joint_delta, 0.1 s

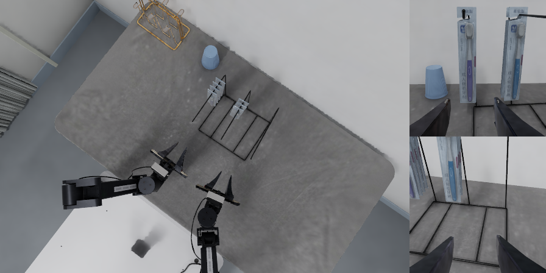R joints 38 80 36 29 26 6, 366 -107 188, 94 21 -27, 22 -98 1, 36. L joints -49 99 30 77 -48 6, 356 93 191, 100 -1 7, -1 -100 -1, 36. Camera 365 -20 1214, 8 6 -100, 59 -81 -1

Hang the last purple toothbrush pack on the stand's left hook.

done
